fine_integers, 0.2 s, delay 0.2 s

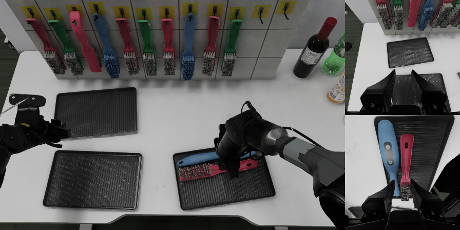R 262 -105 68, 0 10 -100, -99 -14 -2, 38. L 310 336 169, 56 -4 -83, -7 -100 1, 38. Camera -6 -2 853, 46 4 -89, 3 -100 -3
26248,-10517,6752,-23119,20102,978,3761,30997,33621,16859,29756,-961,9159,3771

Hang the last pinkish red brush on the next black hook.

25488,-10952,5778,-23353,20349,1069,3790,31005,33633,16870,29765,-955,9169,3796
